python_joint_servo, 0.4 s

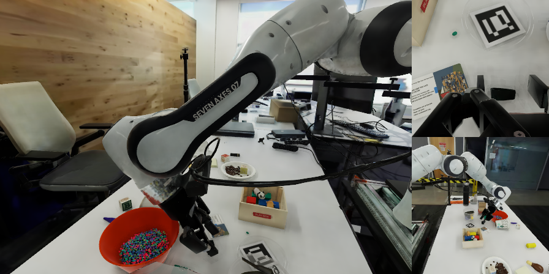R joints 23 57 -3 -70 7 91 7, 528 225 39, -59 -14 -79, -22 98 -1, 57. Camera 441 585 430, 28 -90 -33, -95 -30 1
arm.servo_j([0.400, 0.996, -0.058, -1.220, 0.123, 1.586, 0.114])
arm.gripper.move(0.057)

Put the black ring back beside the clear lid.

arm.servo_j([0.401, 1.016, -0.058, -1.224, 0.124, 1.635, 0.111])
